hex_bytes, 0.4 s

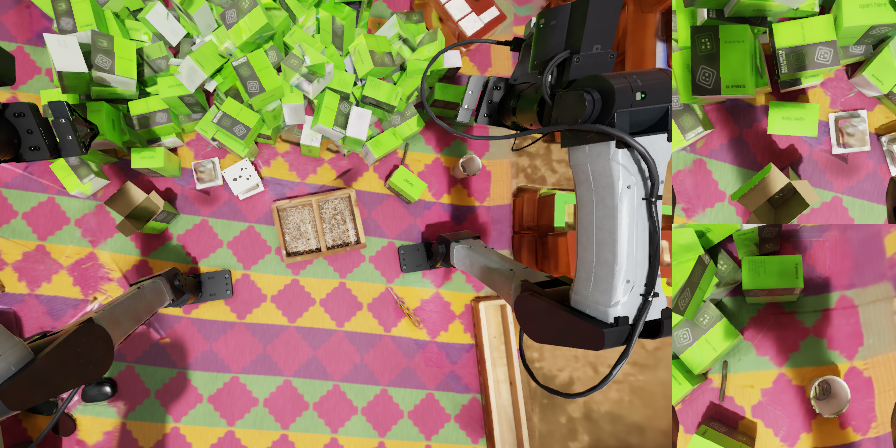R 310 455 254, 15 87 47, 98 -8 -16, 98. L -384 428 172, -6 90 42, 99 0 14, 98. Camera 720, 7 99 9, 100 -7 0

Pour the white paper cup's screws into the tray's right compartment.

6307CD8C55F2941A3C000800800800800800800000
